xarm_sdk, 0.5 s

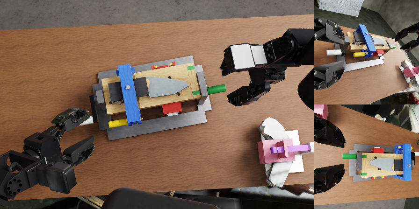R 384 -182 365, -6 42 -91, 99 13 0, 48. L 299 153 365, 47 -59 -66, -84 -5 -54, 49. Camera 163 0 1266, 20 -1 -98, -6 -100 0
right.set_servo_cartesian([384.3, -182.2, 364.5, -179.7, -25.1, 97.3])
right.set_gripper_position(499)
left.set_servo_cartesian([299.3, 152.8, 365.3, -140.4, -31.3, -109.6])
left.set_gripper_position(509)

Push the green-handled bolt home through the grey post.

right.set_servo_cartesian([383.2, -175.4, 352.5, -179.9, -25.2, 97.2])
right.set_gripper_position(330)
left.set_servo_cartesian([299.5, 152.9, 365.3, -140.4, -31.3, -109.5])
left.set_gripper_position(506)
